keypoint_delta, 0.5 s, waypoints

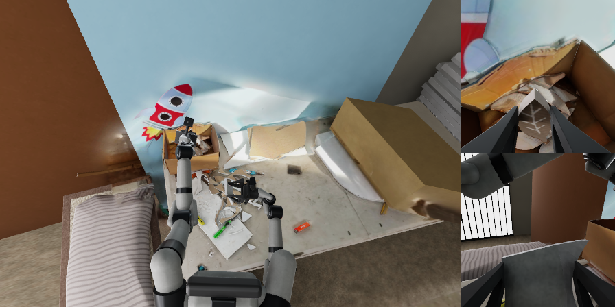R 21 1074 530, -98 -17 5, 5 1 100, 59. L -180 1035 822, 10 57 82, 97 11 -19, 29. Camera 1274, 2 83 56, 100 -3 0

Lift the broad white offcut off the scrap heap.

R489508492508482498499479474 L508563502483489511502499499
